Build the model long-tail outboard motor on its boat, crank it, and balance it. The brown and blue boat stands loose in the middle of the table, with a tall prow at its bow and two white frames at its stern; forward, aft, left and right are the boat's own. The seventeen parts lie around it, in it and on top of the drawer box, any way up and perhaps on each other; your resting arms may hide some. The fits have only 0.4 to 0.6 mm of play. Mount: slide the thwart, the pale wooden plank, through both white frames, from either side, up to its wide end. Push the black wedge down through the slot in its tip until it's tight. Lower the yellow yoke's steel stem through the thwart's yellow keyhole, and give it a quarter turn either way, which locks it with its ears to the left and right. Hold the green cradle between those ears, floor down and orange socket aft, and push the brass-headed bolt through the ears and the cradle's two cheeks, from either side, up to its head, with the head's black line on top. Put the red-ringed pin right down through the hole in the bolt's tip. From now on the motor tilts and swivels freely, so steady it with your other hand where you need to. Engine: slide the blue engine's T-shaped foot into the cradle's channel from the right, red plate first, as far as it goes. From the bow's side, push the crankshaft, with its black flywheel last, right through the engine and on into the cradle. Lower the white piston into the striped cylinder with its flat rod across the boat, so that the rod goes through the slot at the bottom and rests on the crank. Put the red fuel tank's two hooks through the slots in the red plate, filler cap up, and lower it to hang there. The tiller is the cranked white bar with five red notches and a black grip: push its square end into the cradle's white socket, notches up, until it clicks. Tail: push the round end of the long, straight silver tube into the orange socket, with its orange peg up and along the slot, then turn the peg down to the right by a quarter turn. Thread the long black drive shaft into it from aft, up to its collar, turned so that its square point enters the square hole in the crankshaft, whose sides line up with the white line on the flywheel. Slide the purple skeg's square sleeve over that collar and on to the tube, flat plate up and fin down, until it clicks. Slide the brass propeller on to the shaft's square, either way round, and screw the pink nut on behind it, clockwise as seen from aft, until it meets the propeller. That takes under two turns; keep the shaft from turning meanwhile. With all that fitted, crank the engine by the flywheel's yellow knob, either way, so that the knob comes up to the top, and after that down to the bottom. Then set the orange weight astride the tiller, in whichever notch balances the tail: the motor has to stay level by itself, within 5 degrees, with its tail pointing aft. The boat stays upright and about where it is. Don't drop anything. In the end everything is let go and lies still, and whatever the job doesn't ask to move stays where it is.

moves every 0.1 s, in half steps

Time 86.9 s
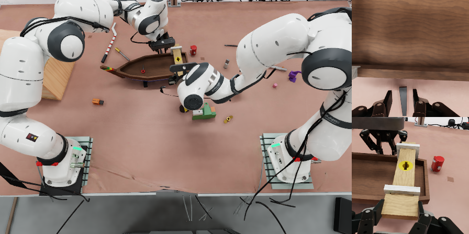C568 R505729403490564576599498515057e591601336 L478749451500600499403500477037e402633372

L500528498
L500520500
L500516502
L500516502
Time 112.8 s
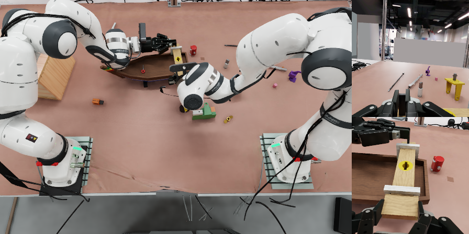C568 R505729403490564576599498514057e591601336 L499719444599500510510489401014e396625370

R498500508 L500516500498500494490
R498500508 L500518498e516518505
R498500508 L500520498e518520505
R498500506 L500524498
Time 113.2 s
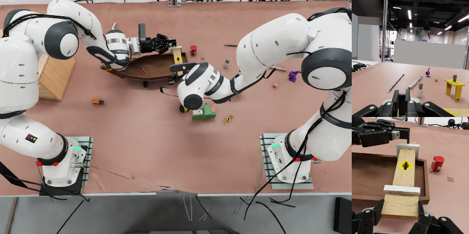C568 R505729403490564576599498515057e591601336 L498719444599498511510489401014e397626370

R498500506 L502524498
R498500506 L502526498
R498500506 L502526498
R498500506 L502524498
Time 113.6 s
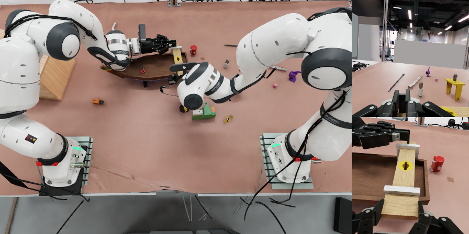C568 R505729403490564576599498515057e591601336 L498720444599498511511488401014e398626370

R498500504 L502520498
R498500504 L502516498
R498500504 L502516498
R498500504 L502514498
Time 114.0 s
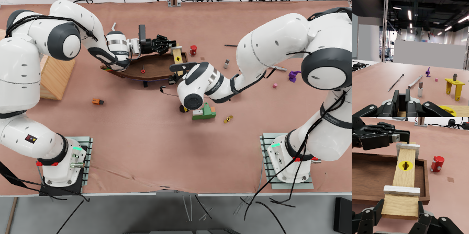C568 R505729403490564576599498515057e591601336 L498720444599497511510488401014e398627371

R498500504 L502514498
R498500504 L502514498
R498500504 L502514498
R498500504 L502514498
R498500504 L502514498
R498500504 L502514498
R498500504 L502514498
R498500504 L502514498
R498500504 L502514498
R498500504 L502516498498502500490
R498500504 L500520500
R498500504 L500522500
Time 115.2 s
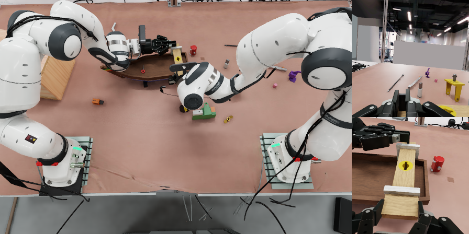C568 R505729403490564576599498515057e591601336 L498721444599496510510488401014e398628371

R498500504 L500524500
R498500504 L502524500
R498500504 L500524500
R498500504 L500518500
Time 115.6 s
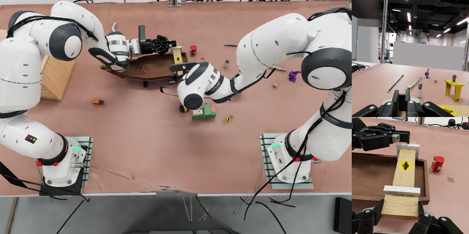C568 R505729403490564576599498515057e591601336 L498721444599496510509488401014e398628371

R498500504 L500512500
R498500504 L500506500
R498500504 L500502500500500504490
R498500504 L500502500500500504514
R498500504 L500502500500500504514e510496492
R498500504 L500502500500500504514e510496492
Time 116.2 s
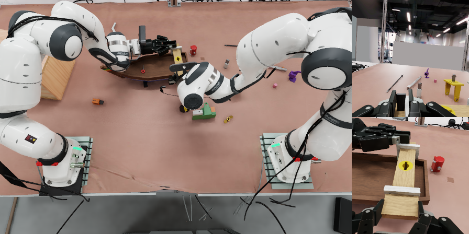C568 R505729403490564576599498515057e591601336 L499721444599496510509488401023e399628371

L498500502500498502505
L490496510
L488494510
L488494510
L488494510
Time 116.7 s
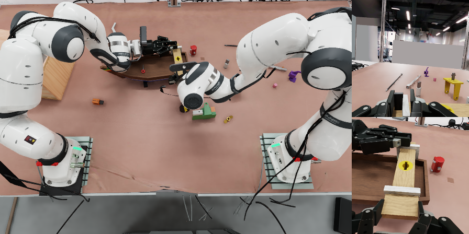C568 R505729403490564576599498515057e591601336 L500722443600497509509489401028e400628370

L490494508
L492492506
L494492504
L488492502
L480492501
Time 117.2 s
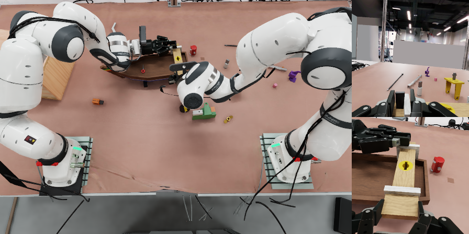C568 R505729404490564576599498515057e591601337 L499722444599497510510488401028e400628370

L470494499
L462494497
L450492494
L444488492
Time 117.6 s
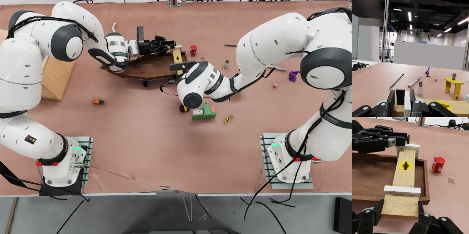C568 R504729404490564576599498515057e590601337 L495722444599496511510487401028e399628371

R502500496 L450488492
R502500494 L442472490
R502500494 L437454482e477450477
R502500494 L453458476502506502500e483454477
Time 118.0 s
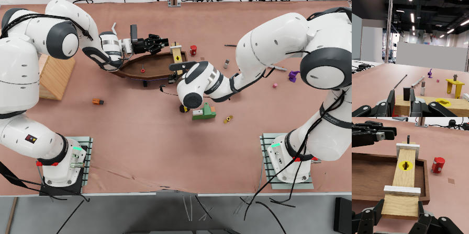C568 R504729404490564576599498515057e590601337 L488720446599496513512487402028e396626370

R502500494 L471468473502506504500
R502500494 L489482472500506504500
R502500494 L499492470500508502500
R502500496 L503498472500508502500
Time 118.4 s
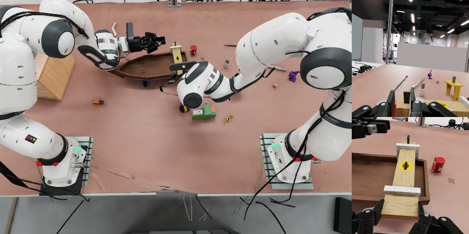C568 R504729404490564576599498515057e590601337 L484716446599496514513488402028e395622369

R502500496 L503500476500508502500
R502500496 L503498482502506502500
R502500496 L500496488
R502500496 L498494494
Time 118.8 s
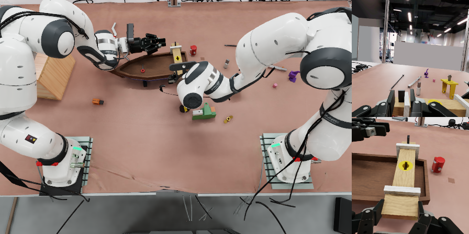C568 R504729404490564576599499514057e590601337 L485717443599496511510488401028e395622368

R502500496 L498496498
R502500496
R502500496
R502500496
R502500496
R502500494
R502500490
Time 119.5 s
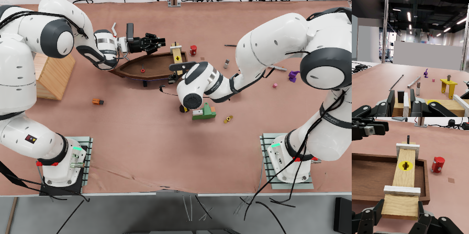C568 R504729404490564576599499514057e590601337 L485716442599497510510488401028e395621368

R502500486500502498490
R503498482
R501498474498506498490
R499498468498508498490
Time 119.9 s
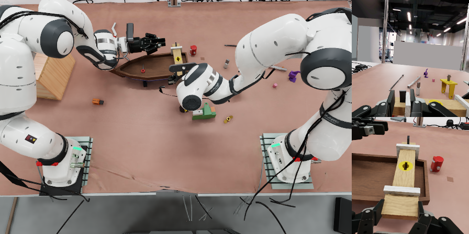C568 R504729403491564577599498513057e590601337 L485716442599497510510488401028e395621368

R497500464498508498490
R495500462498508498490
R491500462498510498490
R489500460498510498490
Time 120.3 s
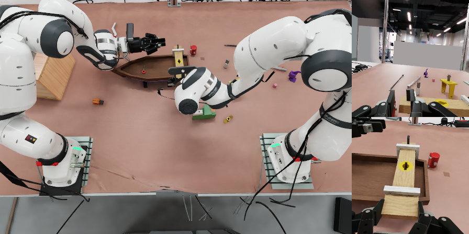C568 R505729398496564577600498507057e589601335 L485716442599497510510488401028e395621368

R487500462498510498490
R485500465498508498490
R485500473
R483500475498504500490
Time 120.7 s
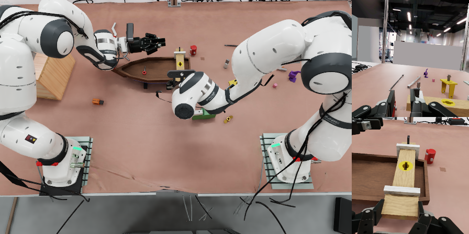C568 R505729395499564577600498503057e588601334 L485716442599497510510488401028e395621368

R483500475498504500490
R481500475
R481500475498504498490
R481500475498504498490
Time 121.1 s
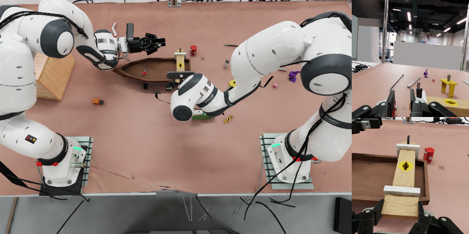C568 R505729393501564577600498500057e588601333 L485716442599497510510488401028e395621368

R481500479
R483500483
R483500485
R482500487
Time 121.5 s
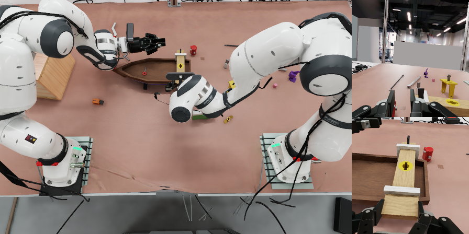C568 R504729392502564577600498499057e587602333 L485716442599497510510488401028e395621368

R482500487
R482500487
R484500489
R484500491
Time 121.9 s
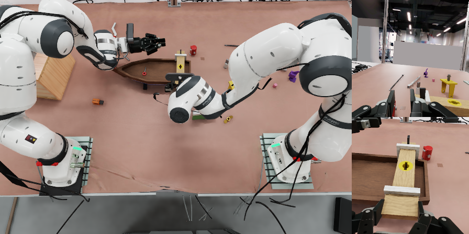C568 R504729391503564577600498497057e587602333 L485716442599497510510488401028e395621368

R486500496
R488500500
R490500502
R490500502
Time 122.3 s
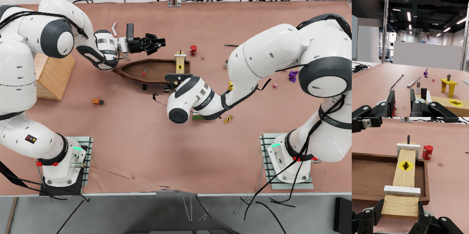C568 R503729390503564577600497498057e586602333 L485716442599497510510488401028e395621368

R492500502
R492500502
R494500502
R494500504
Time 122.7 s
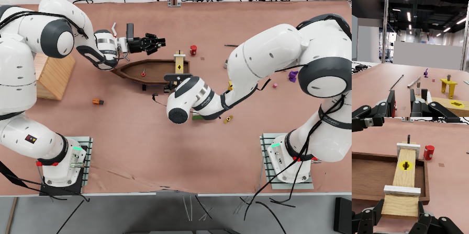C568 R503729390503564576600497499057e586602333 L485716442599497510510488401028e395621368

R496500504
R498500504
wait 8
R500500502
R500500500
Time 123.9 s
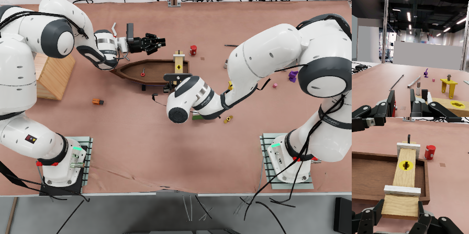C568 R502729390502565576600497499057e586602333 L485716443599497510510489401028e395621368

R502500500500500500514
R502500500500500500514
R502500500500500500514
R504500500500502500510
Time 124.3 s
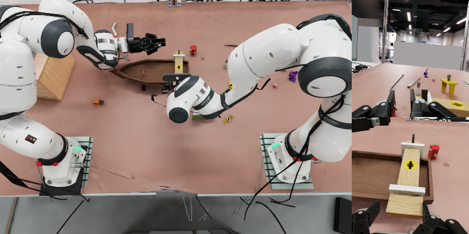C568 R500729389500565576600498502071e586602333 L485716443599497510510489401028e395621368

R516500505502506498500
R516500505502506498500
R516500505502506498500
R516500505502506498500
R514500502
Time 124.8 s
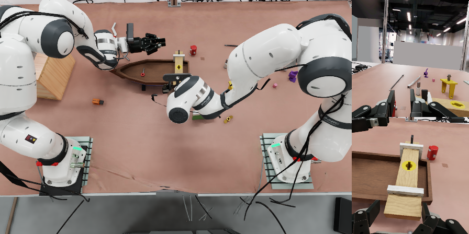C568 R501729390501565576600497501071e586602333 L485716443599497510510489401028e395621368

R512500500
R508500498
R506496490
R505492484
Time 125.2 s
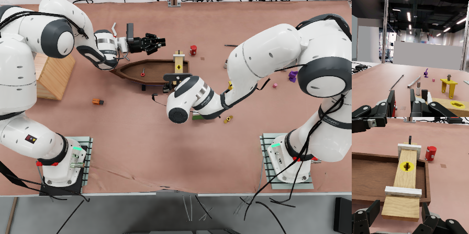C568 R502729390502564577600497500071e586602333 L485716443599497510510489401028e395621368

R505484478
R503478472
R503466464
R503456458
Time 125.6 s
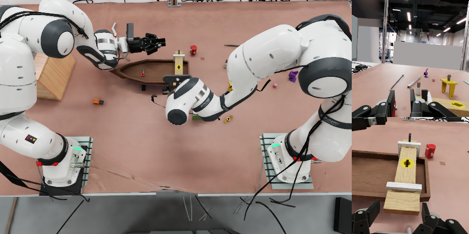C568 R501729387503565576600497499071e586602332 L485716443599497510510489401028e395621368

R504436448
R506422442
R524420443494510504517
R540424447488522508517
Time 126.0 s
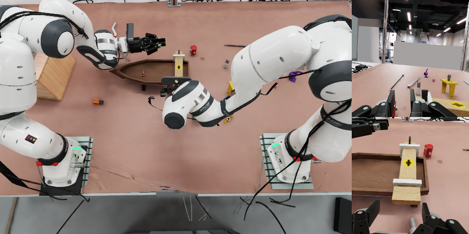C568 R500723381504566575600499496071e589599329 L485716443599497510510488401028e395621368

R564428458484532511516
R577432467482538511500
R593438475482538511500
R603442484484538511500
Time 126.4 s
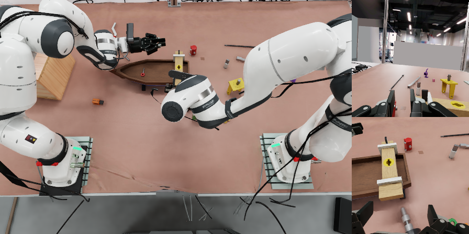C568 R510714375515574565596504473088e597594324 L485716443599496510510488401028e395621368

R586454491488528510500
R590458495490528510500
R594462495490528510500
R588468495490526508500
